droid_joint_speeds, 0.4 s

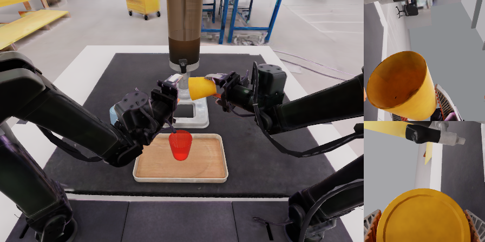R joints 21 84 29 45 -28 71, 365 -93 218, 71 69 -13, 8 -26 -96, 60. L joints -49 92 27 72 -23 -79, 321 9 233, 89 -45 9, -14 -9 99, 89. Camera -138 -6 545, 72 0 -69, 0 -100 0

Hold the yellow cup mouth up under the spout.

[0.04, 0.16, 0.02, 0.33, 0.05, 0.20, 0.45, -0.05, 0.11, 0.04, 0.12, -0.06, -0.03, 0.00]
